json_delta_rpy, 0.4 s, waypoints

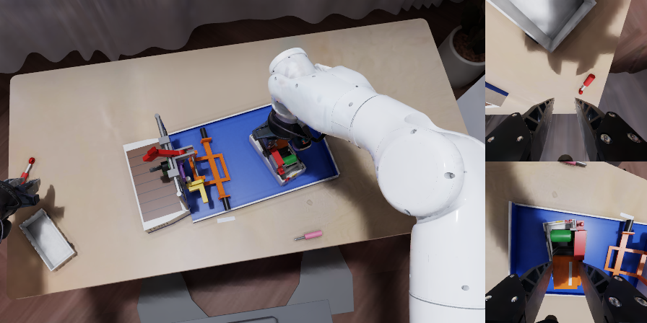R 510 -117 103, -6 4 -100, -29 96 5, 41. L 503 480 76, 61 -18 -77, 22 98 -5, 32. Camera 172 15 999, 31 -4 -95, -14 -99 0

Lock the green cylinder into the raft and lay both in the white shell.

{"right": {"position": {"x": 10.8, "y": 3.7, "z": -2.9}, "rotation": {"roll": -3.5, "pitch": 0.3, "yaw": 8.0}, "grip": 0.00}, "left": {"position": {"x": -3.5, "y": 28.6, "z": -23.5}, "rotation": {"roll": 0.6, "pitch": -3.9, "yaw": 2.4}, "grip": 0.38}}
